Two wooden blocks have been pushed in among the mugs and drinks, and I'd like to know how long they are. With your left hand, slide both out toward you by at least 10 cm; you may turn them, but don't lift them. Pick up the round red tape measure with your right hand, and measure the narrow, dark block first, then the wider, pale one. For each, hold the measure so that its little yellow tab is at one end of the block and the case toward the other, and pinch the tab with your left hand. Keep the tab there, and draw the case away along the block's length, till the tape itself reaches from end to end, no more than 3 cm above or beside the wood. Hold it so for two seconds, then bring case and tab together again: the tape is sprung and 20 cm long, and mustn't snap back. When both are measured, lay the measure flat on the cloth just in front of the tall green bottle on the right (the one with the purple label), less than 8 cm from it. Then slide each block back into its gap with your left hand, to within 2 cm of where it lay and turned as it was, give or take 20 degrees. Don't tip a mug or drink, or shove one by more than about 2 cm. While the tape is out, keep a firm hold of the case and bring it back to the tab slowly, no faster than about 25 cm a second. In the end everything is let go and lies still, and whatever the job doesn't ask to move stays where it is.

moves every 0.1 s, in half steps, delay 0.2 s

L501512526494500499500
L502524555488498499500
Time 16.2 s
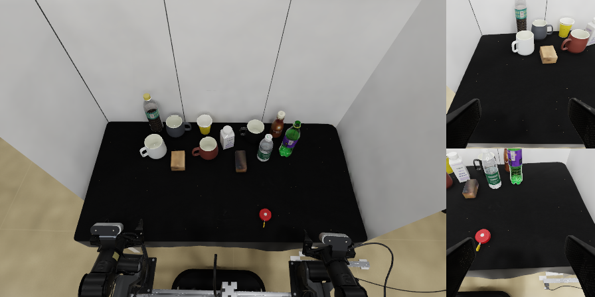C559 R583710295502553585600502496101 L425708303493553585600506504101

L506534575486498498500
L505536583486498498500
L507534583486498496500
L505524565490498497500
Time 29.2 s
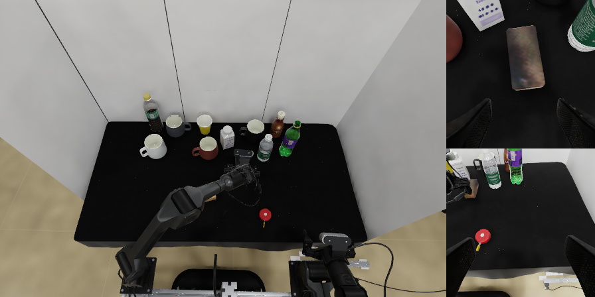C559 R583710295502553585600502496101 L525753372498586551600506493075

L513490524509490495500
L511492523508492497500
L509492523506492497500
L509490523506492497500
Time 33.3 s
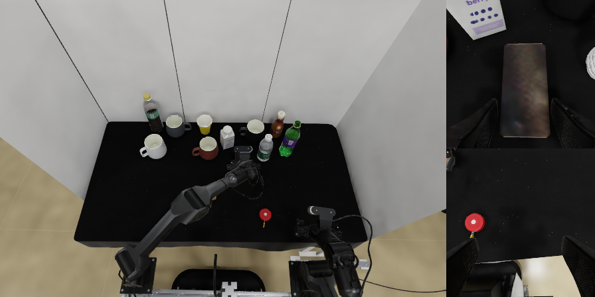C559 R581728309501581558599506490094 L527763385493584555600504506055

R490536531476504501495 L487512434498532502494
R488532533478504502495 L488512424498542500494
R486530533477504503495 L490512430498548500504
R484528532477504503500 L491512439500550502500
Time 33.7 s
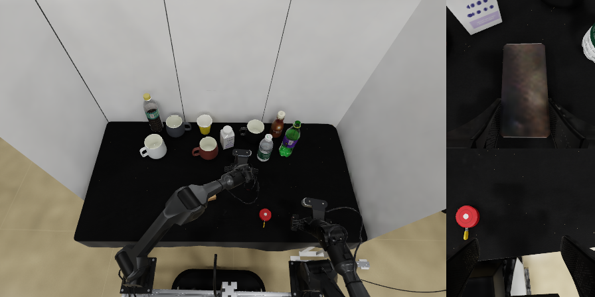C559 R580736312501590543599505487091 L525763379501584555600504493049

R481528530475504503500 L492510449500550502500
R477528530475504503500 L489510454500550502500
R473526527475504505500 L486510462498550502500
R471526527475504505500 L484510464498550504500
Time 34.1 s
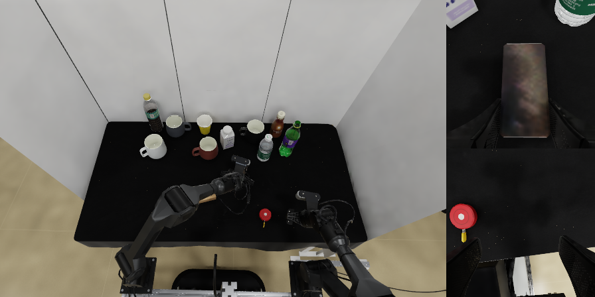C559 R578741316501596528599503485088 L524763370517583553594503466049

R469526523475504505495 L484510466498548504500
R467524520473506505495 L484510466498548504500
R466524516472506503500 L486510466498550504500
R464524514470506503500 L485510468498550504500
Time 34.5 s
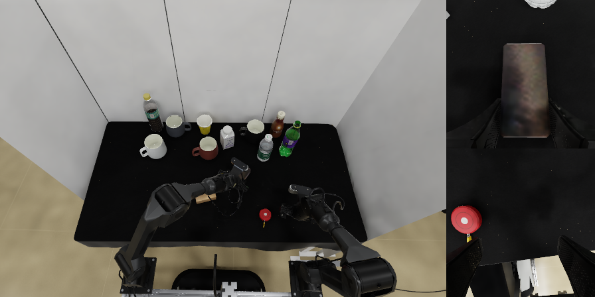C559 R573746321499599514598503482084 L522763366531583546581503441049

R462522512469504505500 L483510468498550502500
R460520512469504505500 L483512468498550502500
R459518509469504505495 L485510468498550502500
R457518509470504503495 L486510466496550504500
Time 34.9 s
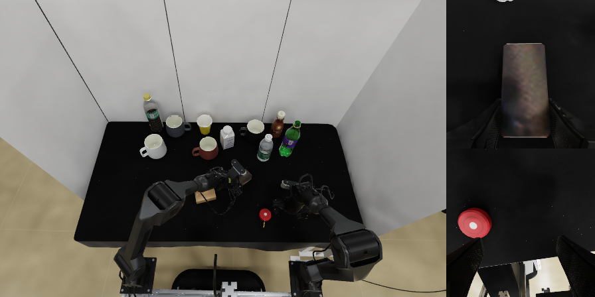C559 R567751324498600498598502479083 L520763362543583535561503420049

R471510505480504502500 L487510470494536503500
R473508503482504502500 L487510470494532503500
R473506503482504502500 L489510473494532501500
R472506503480502502500 L489510473494532501500
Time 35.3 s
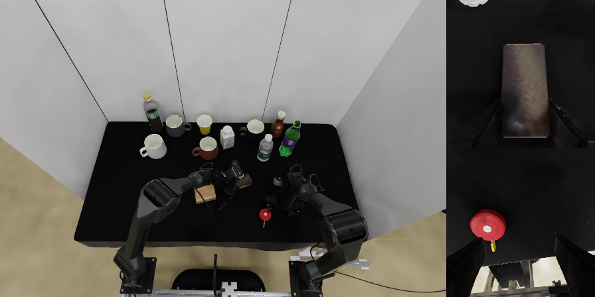C559 R561754326496599485597501478079 L519763360550583525541504409049

R480504500486502502500 L493510475494524501500
R482502498488502501500 L495510477494522501500
R484502498488502501500 L495510477494522501500
R482502500488502501500 L495510477494526501500
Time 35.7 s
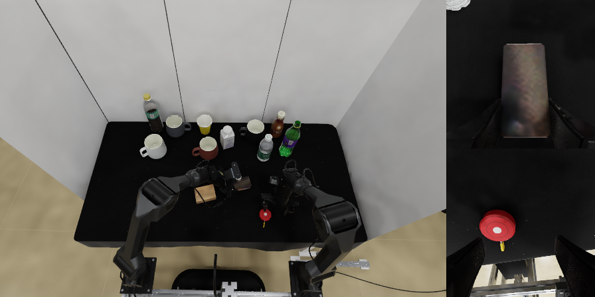C559 R557755327495597477597500476079 L517763359553583518527504404049

R484502500488502501500 L495510477494524501500
R484500498488502501500 L494510479494524501500
R484500498488502501500 L494508479494522501500
R488500497490500501500 L496508481492516501500
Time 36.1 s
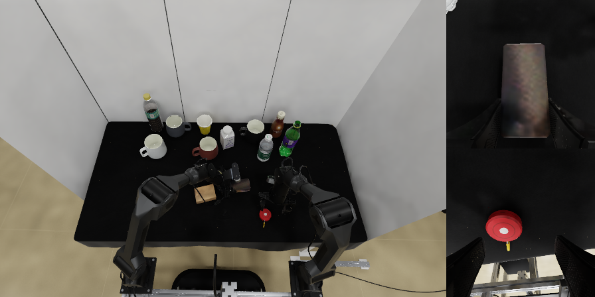C559 R555756328494596473597499476079 L516763358554583512515504401049

R494500497494500501500 L496510483492510501500
R496498496 L498508486494506501500
R498498496 L498508486494504501500
R498498496 L498508486494502501500
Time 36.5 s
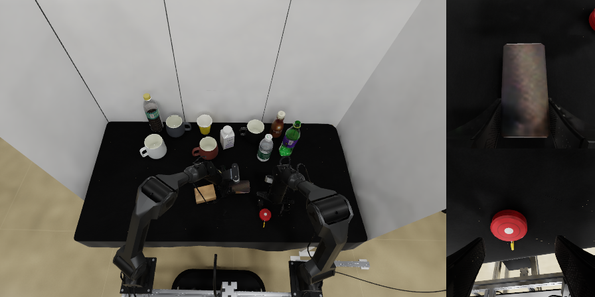C559 R553756328493595470597499475079 L516763357555583507508503400049

R498498496 L498508486494502501500
L497508488
L499508488
L499508490
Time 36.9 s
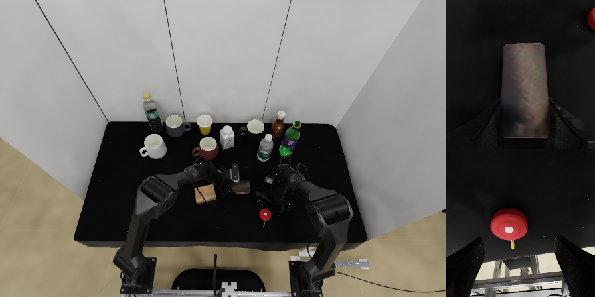C559 R553756328493595469597499475079 L516763357555583507508503400049

L499508490
L499506492
R494506503494498501500 L499506492498500502525
R485510504488496503500 L499506492498500502525
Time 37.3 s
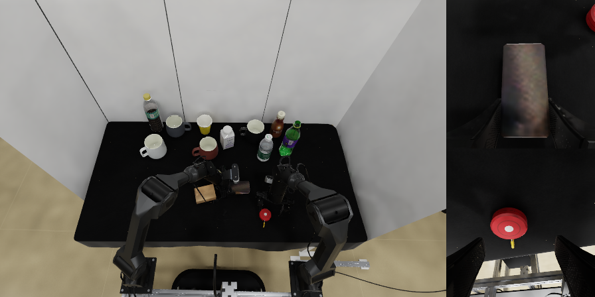C559 R553756328493595468597499475079 L516763356555583506507502400049

R480522502484496502500 L496480498496494500515
R478532498483494504500 L495448508498488498500
R483536490490496503500 L487418513494480497500
R489538487494496501500 L480400516490472499500
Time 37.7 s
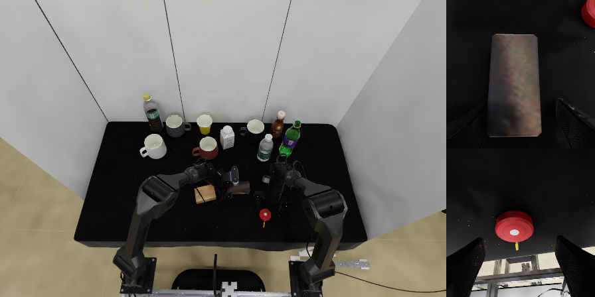C559 R551758328493592462597498476079 L515765353553585502508497400073

R495528489 L484416516494476499500
R499528488 L482430520494472501489
R500528486 L477438522492470503489
R499522490 L475444523489466505486
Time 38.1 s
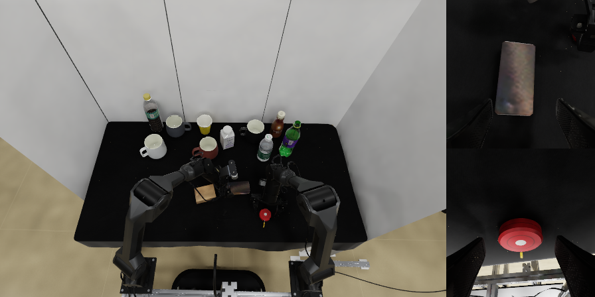C559 R549763327493591458597497477079 L512755352551586501520489403071

R501514492 L475450523491466505491
R503508494 L479458524496472504492
R503506494 L485464523500478502495
R502506496502500500460 L494468521484450498500
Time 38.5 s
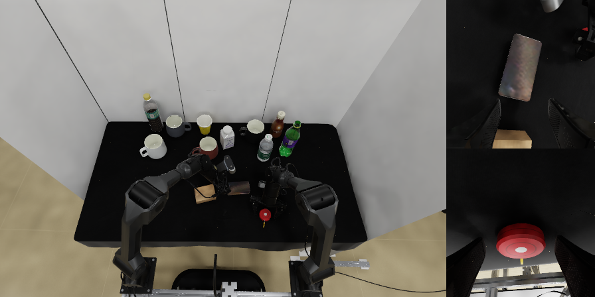C559 R549765326493591458597497477079 L508750352546589500537481409054

R502506496502500500460 L500468522468416496500
R502504496502500500467 L503470523454390495500
R502502498500500500480 L503470523450382496500
R498488502500510500480 L503470523450382496500
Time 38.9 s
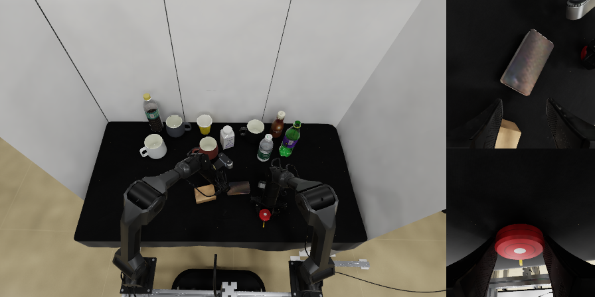C559 R548766326492591459597498477051 L506749352543590499563469429050

R493474505500520500480 L506470521450382494500
R485456512500534500490 L506472521450382494500
R478438520500546500490 L506472521450382494500
R473434525498552500490 L506472521450380494500
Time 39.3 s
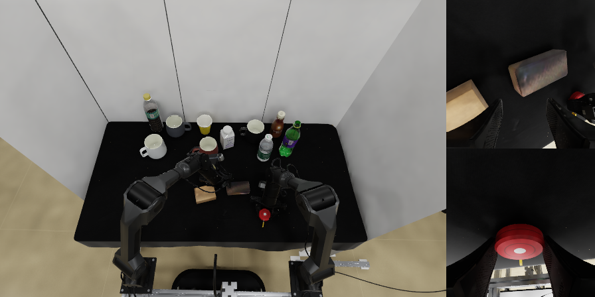C559 R548765326491591459596498473051 L507749353541591498591459496050

R468436535500554502490 L508472521450380494500
R461446540500554502490 L508472521450380494500
R457454543500556502490 L508470521450382494500
R450464551500556502490 L506472521466414496500
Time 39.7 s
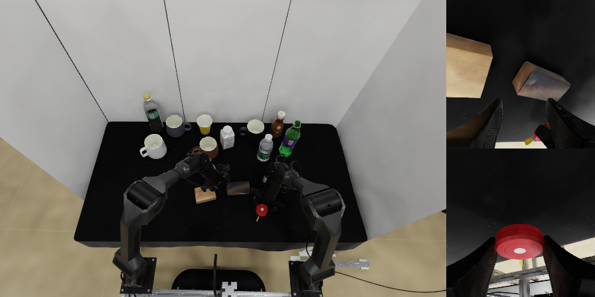C559 R543757329481591463586497449051 L507749353541591495570472566050

R446472554500554500490 L503472523484446496500
R441480558502554500490 L498476522494464497500
R437490559502554500490 L494478521494466499500
R437492559502554502490 L492480521492462501500
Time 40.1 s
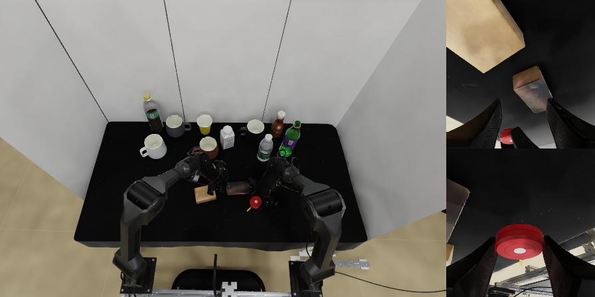C559 R536753336472591470566496425051 L507749354541591494531492595050

R437492561502554502490 L490480521492462501500
R437490561502554502490 L490480521494464501500
R441490558502550502490 L491480523496468500500
R455490545502538502490 L494478521498476500500
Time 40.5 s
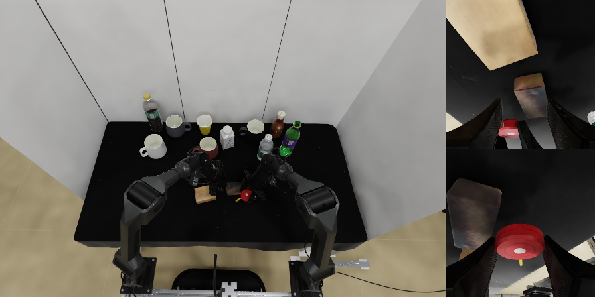C559 R527753345466592480542496409051 L505749354540592494513501599050

R461490540502530502490 L496478520502484498500
R466490534502526502490 L498478520504488496500
R468488533502524502490 L500478522506492497500
R473488529502522502490 L500478522506492497500
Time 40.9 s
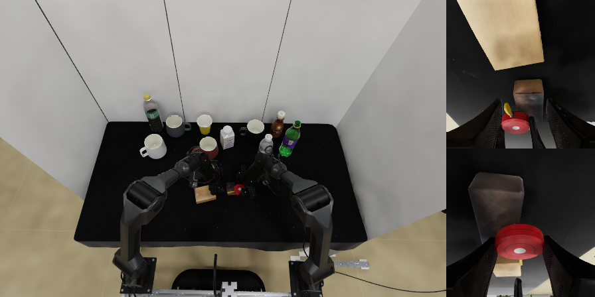C559 R520754351463592487522495403051 L504750355538592493500507600050

R475488527502518502490 L500478520506494497500
R481488522502512502490 L502478520508496497500
R484488520504512502490 L502478520508496497500
R482488520504512502490 L502476520511498495500
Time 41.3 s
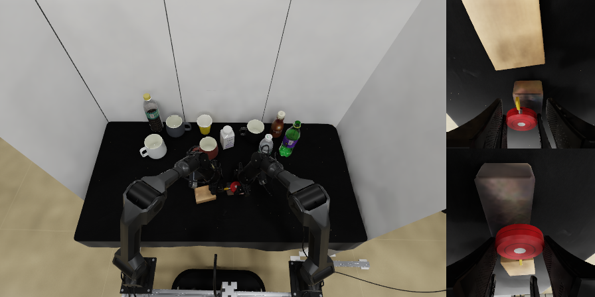C559 R517754354462592490512495401051 L503750355538592493497509600050

R481488522504514502490 L502480518508498497500
R481488522502512502490 L502484514506498497500
R486488519502508502490 L501492508
R490488515 L502496504
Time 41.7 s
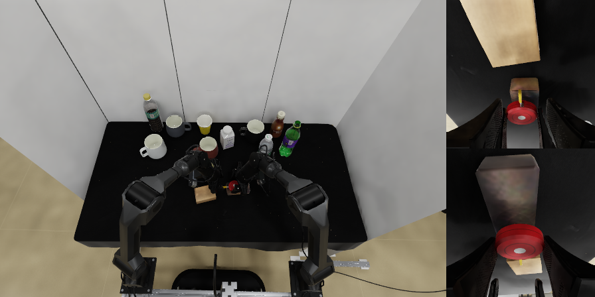C559 R515754355462592493506495400051 L503748356539592495497507600050

R493488511
R493488511
R493488511
R495490508
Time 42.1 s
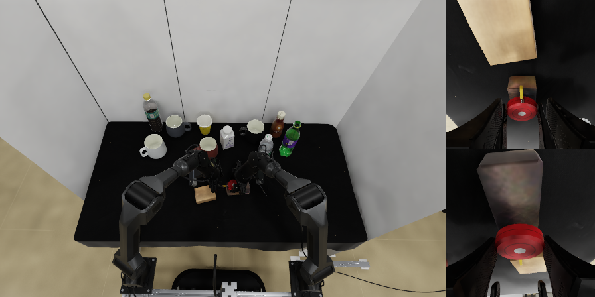C559 R514754356462592493504495400051 L503747357539592496496506600050

R498494504
hold
hold
hold
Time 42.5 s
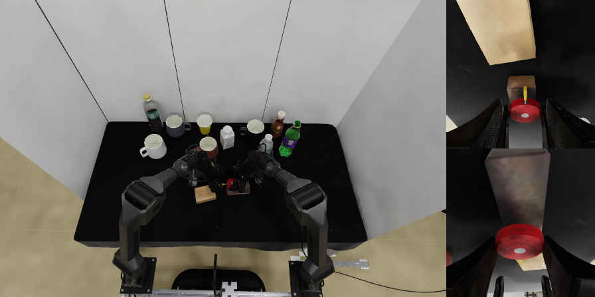C559 R514753357461592495503496400051 L503747357539592496496505600050

hold
R505508494 L502514496
R507516489 L503530494
R507516489 L507542493
R507510491 L510552487
R503502494 L512552485
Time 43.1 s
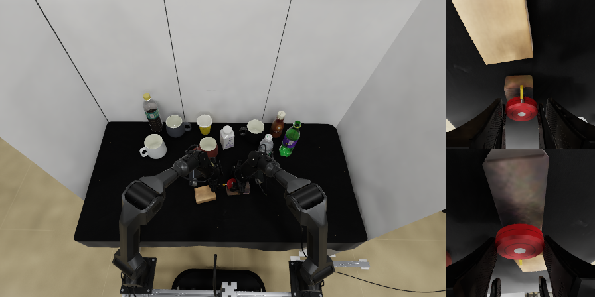C559 R514754357461592495503496400051 L504748358540592499495504600050

R502500496 L514548485
R502500496 L510534487
R503500494 L503524488
R502500496 L501518488
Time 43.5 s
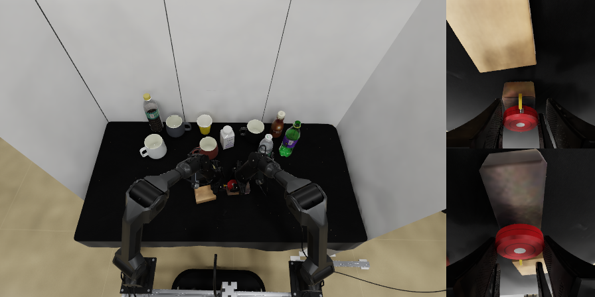C559 R514755356462592495503496400051 L505753358540592499495504600050

L499518488
L499516488496504502460
L499516488496504502460
L499514490498502502465
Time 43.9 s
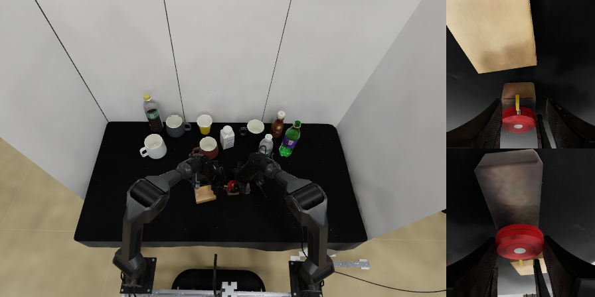C559 R514755356461592494504495400051 L506754358540591499495504600043

L499510492498502502485
L498506498
L498504498
L498504498
